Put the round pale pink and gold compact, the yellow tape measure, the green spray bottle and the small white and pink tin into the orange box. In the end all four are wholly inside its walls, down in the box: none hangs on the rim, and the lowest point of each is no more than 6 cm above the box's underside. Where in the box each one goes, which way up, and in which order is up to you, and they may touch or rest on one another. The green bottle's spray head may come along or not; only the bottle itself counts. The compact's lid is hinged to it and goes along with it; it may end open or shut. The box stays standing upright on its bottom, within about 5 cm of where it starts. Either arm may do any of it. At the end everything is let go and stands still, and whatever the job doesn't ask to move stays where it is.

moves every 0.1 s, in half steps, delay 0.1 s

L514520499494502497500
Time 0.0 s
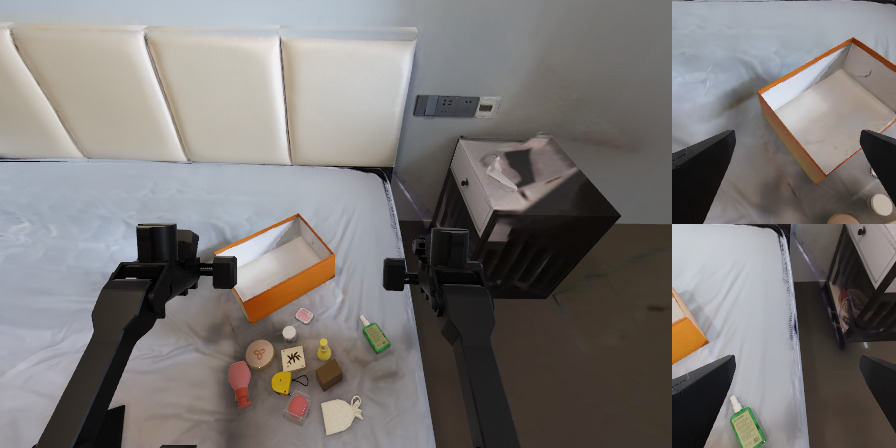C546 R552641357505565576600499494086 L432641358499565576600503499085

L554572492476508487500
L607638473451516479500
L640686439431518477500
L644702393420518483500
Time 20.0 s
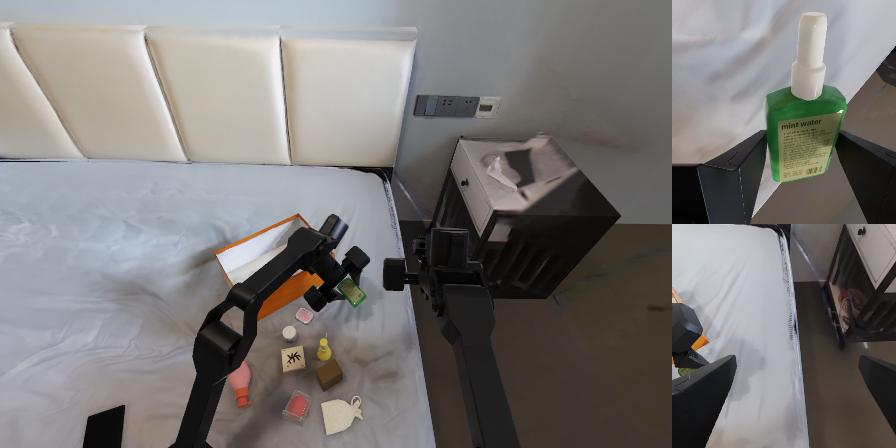C546 R552641357505565576600499495086 L510680373548586514567453557042

L433432575527478489490
L433430573527478489490
L433432573526478491490
L433430573528480491490
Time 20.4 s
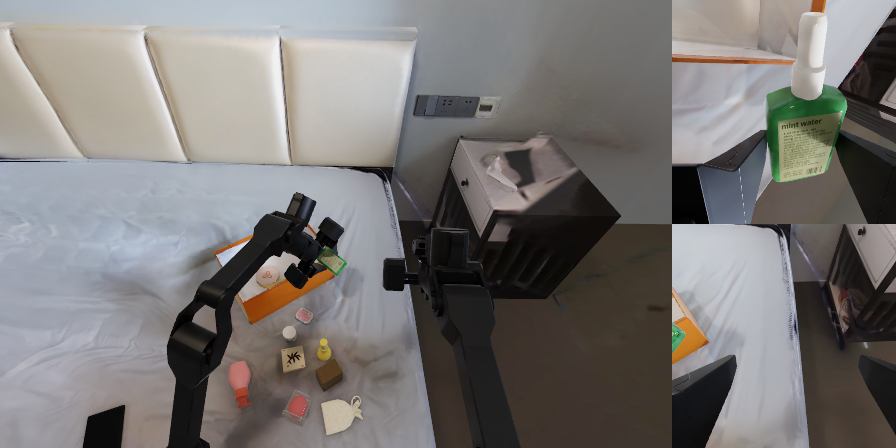C546 R552641357505565576600499495086 L496666388550578537555438557042

L431430575528480491490
L431430575528480493490
L431428575530480493490
L459456543517488495490
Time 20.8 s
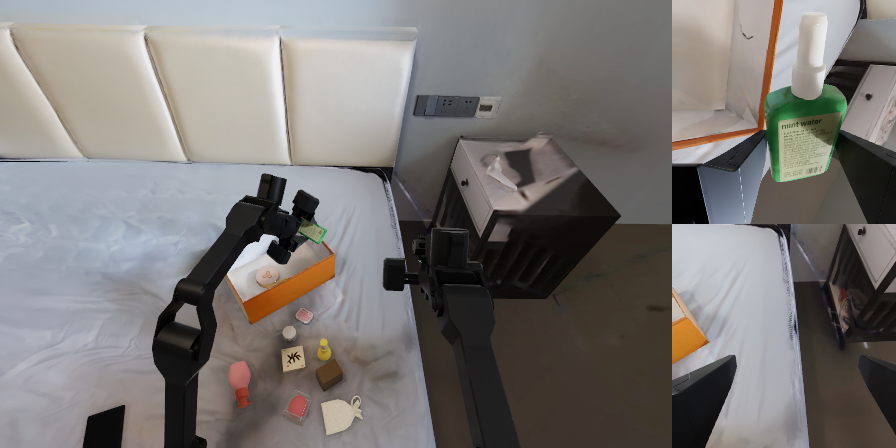C546 R552641357505565576600499495086 L484654402548568556545426551042

L490486512504496499490
L502502498
hold
hold
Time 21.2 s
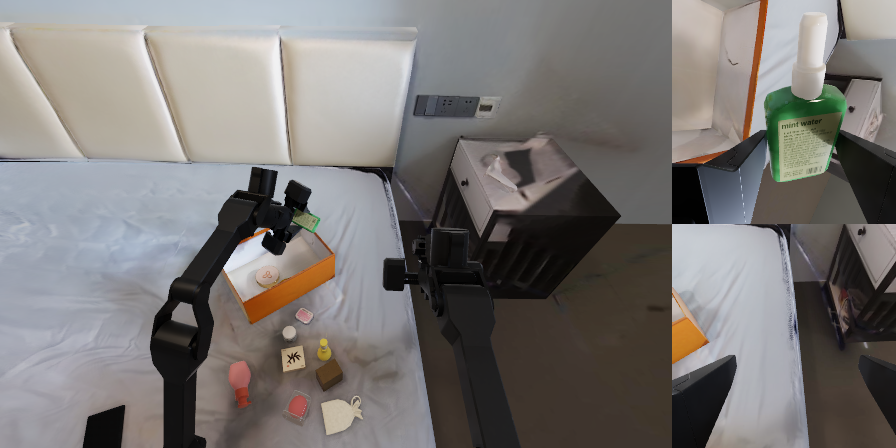C546 R552641357505565576600499495086 L483652403548566558543425550042

hold
hold
hold
L497522507494496499490
L486582522476482496490
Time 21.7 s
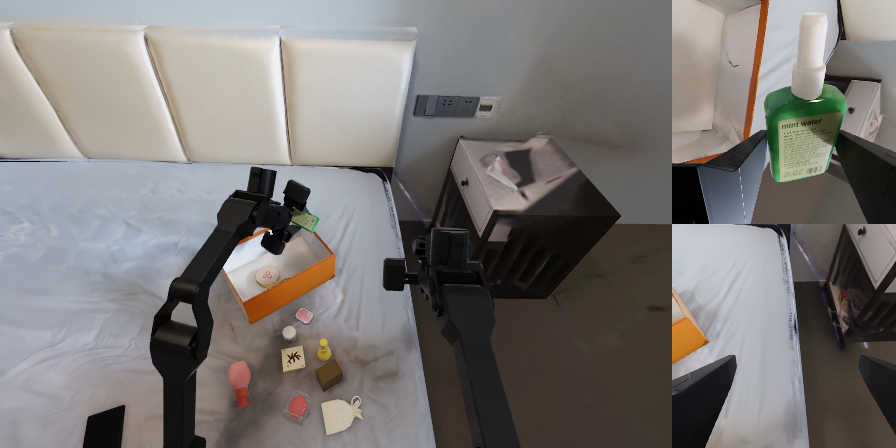C546 R552641357505565576600499495086 L483653404547567558543425551042

L467656534452466493490
L451710533438454494490
L446718518436450494490
L452686505448454496490
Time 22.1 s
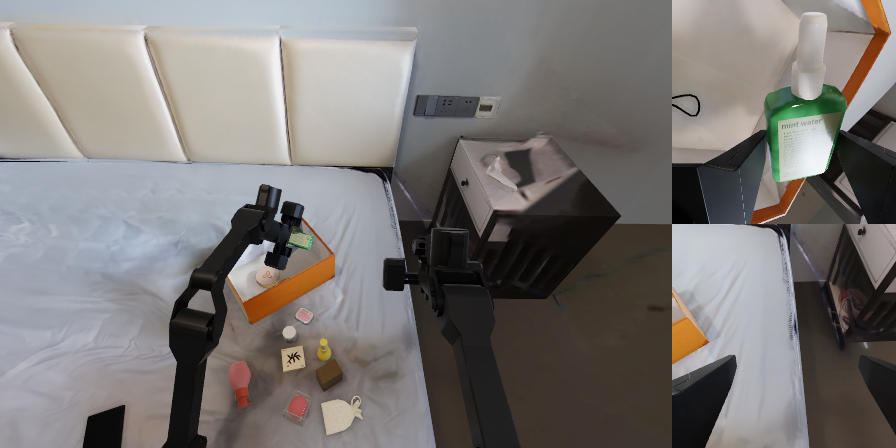C546 R552641357505565576600499495086 L473694408534586539517454587042

L468620498465470500490
L486548497486488501490
L498506500
hold
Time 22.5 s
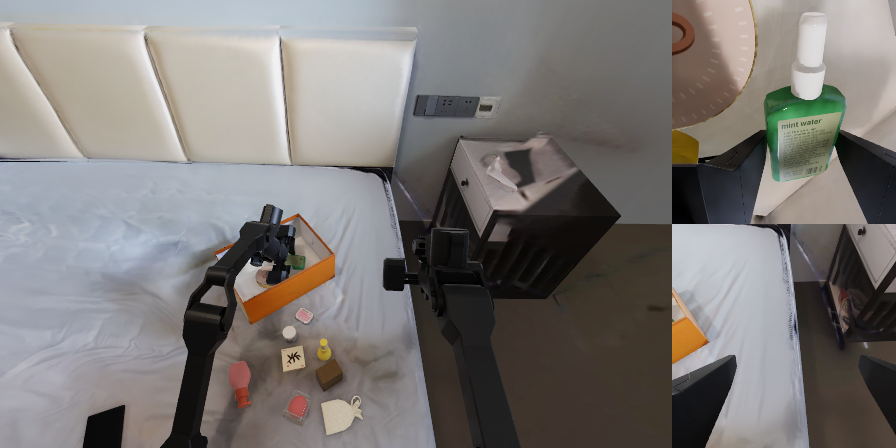C546 R552641357505565576600499495086 L470705408530590532509464593042

hold
hold
hold
L498502500500500500518
L498504500500500500518
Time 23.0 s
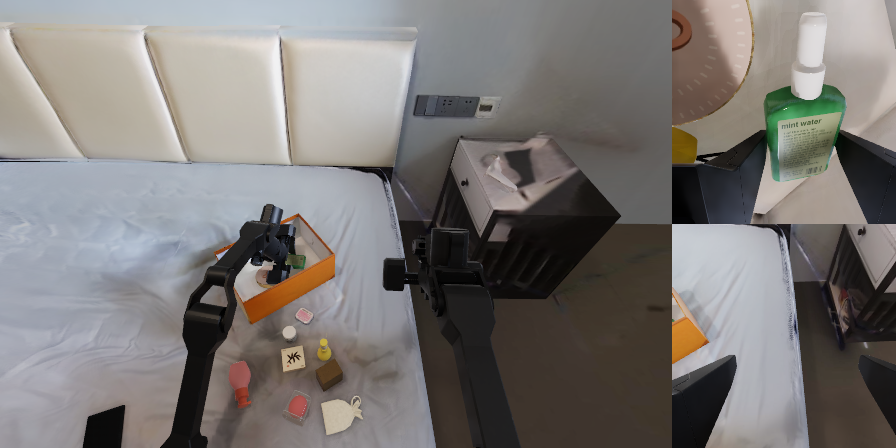C546 R552641357505565576600499495086 L470705408530590532509464593044

L500502500500500500515
hold
L491464494
L480434486
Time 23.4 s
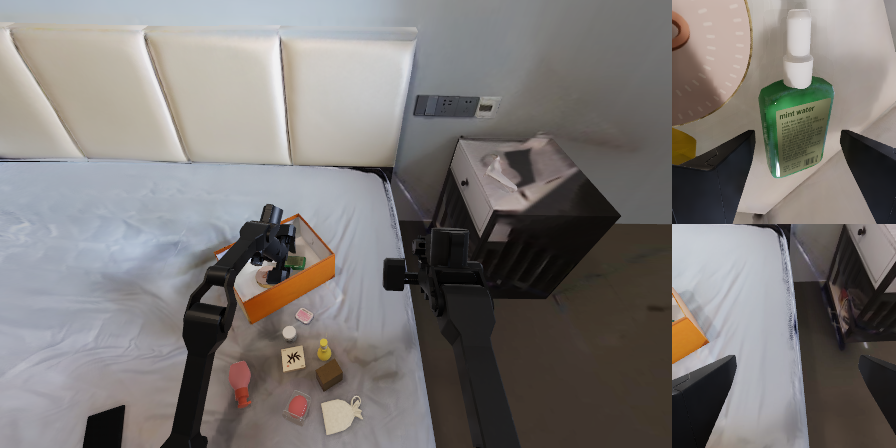C546 R552641357505565576600499495086 L469701407530590532509464593058

L478404476500500498496
L480394464
L492402444499500514500
L501410431501500529500
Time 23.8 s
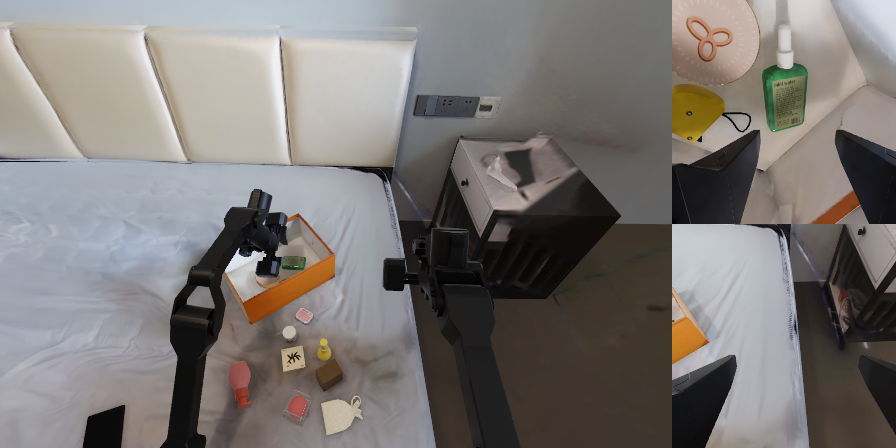C546 R552641357505565576600499495086 L466681399525591533511464592053

L515424419503502537500
L521432412505504538500
L523436409505508536500
L523436409507510536500
